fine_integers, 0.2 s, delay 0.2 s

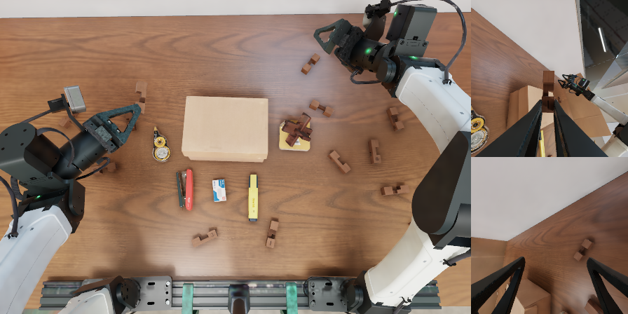R 566 -214 138, 67 51 -54, -1 -72 -69, 90. L 364 204 209, 74 -65 -18, -21 -47 86, 17. Camera 145 4 705, 25 1 -97, 0 -100 -1
56573,-21385,13757,-22509,3549,-8568,9046,36367,20436,20943,18310,3089,9714,1743

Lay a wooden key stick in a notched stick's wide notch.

56599,-22240,10570,-23354,-1309,-9593,9018,36388,20441,20984,18312,3095,9719,0
